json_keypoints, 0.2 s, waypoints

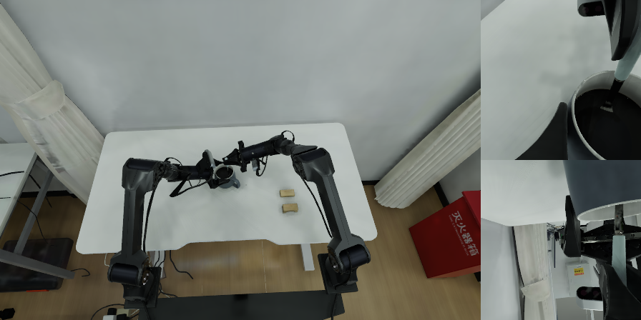R 428 31 145, -5 93 -37, -100 -2 9, 11. L 414 47 80, 23 -84 -49, -96 -27 2, 84. Camera -144 -4 1079, 52 -2 -85, -6 -100 -1
{"right": {"points": [434.0, -80.2, 189.5, 443.0, 31.2, 143.1, 412.6, 30.7, 146.0]}, "left": {"points": [386.5, 147.9, 139.1, 363.9, 32.7, 81.6, 463.6, 60.9, 79.3]}}

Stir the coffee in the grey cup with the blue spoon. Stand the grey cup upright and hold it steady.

{"right": {"points": [433.2, -80.0, 188.0, 436.5, 31.0, 141.7, 416.6, 30.7, 143.6]}, "left": {"points": [386.3, 148.0, 139.3, 370.5, 34.8, 81.5, 456.7, 59.3, 79.4]}}
